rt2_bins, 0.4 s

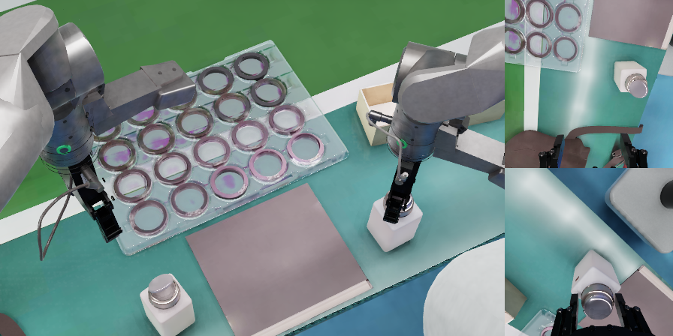R 376 -195 98, 0 -1 -100, -68 74 -1, 46. L 472 182 213, -1 0 -100, -98 -20 1, 70. Camera 12 196 996, 47 -23 -85, -43 -90 0

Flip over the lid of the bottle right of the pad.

0 127 128 130 140 141 161 2 101 112 104 124 148 125 0
